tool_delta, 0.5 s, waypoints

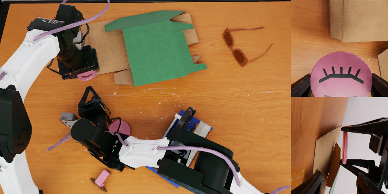R -171 764 340, -24 21 95, -23 -96 15, 43. L -197 771 419, 16 98 10, 96 -18 22, 67. Camera 850, -2 92 40, 100 2 0

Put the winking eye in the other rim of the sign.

R501514497499502501501 L500500500500500500495
